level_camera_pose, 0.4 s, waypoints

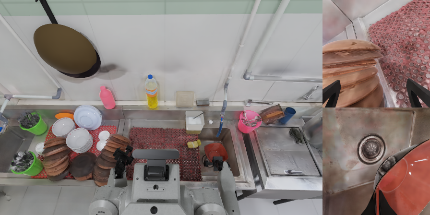R 394 1405 446, 0 91 42, 2 -42 91, 3. L -274 1215 465, 1 60 80, 85 42 -33, 89. Camera 1651, -2 82 57, 100 2 0
R598851361500591542502458591003 L431804366501560580585542467089

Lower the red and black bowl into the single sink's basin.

R599878376500594533501467594000 L431803366
